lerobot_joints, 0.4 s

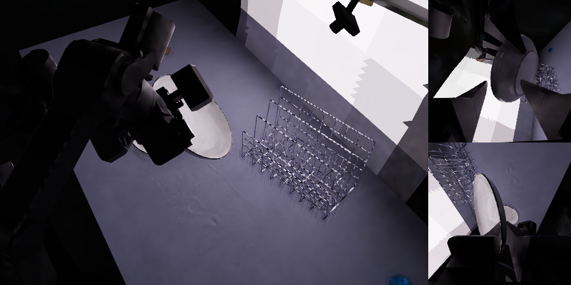R joints 35 103 120 -79 -2 130, 333 -12 283, 38 30 -88, -92 14 -35, 5. L joints -22 74 31 57 18 70, 347 56 287, 74 -63 22, -1 -34 -94, 60. Camera 159 -441 791, 34 54 -77, 84 -54 0
{"right_j1.pos": 34.7, "right_j2.pos": 102.5, "right_j3.pos": 120.2, "right_j4.pos": -78.8, "right_j5.pos": -1.8, "right_j6.pos": 129.9, "right_grip.pos": 6, "left_j1.pos": -21.7, "left_j2.pos": 74.2, "left_j3.pos": 31.1, "left_j4.pos": 56.7, "left_j5.pos": 18.5, "left_j6.pos": 70.2, "left_grip.pos": 70}

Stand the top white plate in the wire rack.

{"right_j1.pos": 34.7, "right_j2.pos": 102.5, "right_j3.pos": 120.2, "right_j4.pos": -78.8, "right_j5.pos": -1.8, "right_j6.pos": 129.9, "right_grip.pos": 0, "left_j1.pos": -22.4, "left_j2.pos": 75.6, "left_j3.pos": 32.7, "left_j4.pos": 56.3, "left_j5.pos": 17.7, "left_j6.pos": 70.3, "left_grip.pos": 70}
